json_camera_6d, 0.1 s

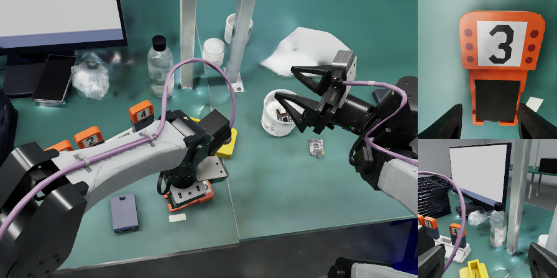R 148 -99 572, -86 -47 20, 51 -72 47, 68. L -63 117 708, -10 50 86, 41 81 -42, 45. Camera 707, 8 -51 -86
{"right": {"position": [0.148, -0.099, 0.572], "rotation": [0.080, -0.510, -0.856, 0.510, -0.718, 0.475], "gripper": 0.068}, "left": {"position": [-0.063, 0.117, 0.708], "rotation": [0.907, -0.310, 0.284, 0.408, 0.810, -0.421], "gripper": 0.045}}

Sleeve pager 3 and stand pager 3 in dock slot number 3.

{"right": {"position": [0.148, -0.099, 0.573], "rotation": [0.081, -0.511, -0.856, 0.509, -0.717, 0.476], "gripper": 0.068}, "left": {"position": [-0.060, 0.109, 0.701], "rotation": [0.907, -0.321, 0.274, 0.412, 0.813, -0.412], "gripper": 0.044}}
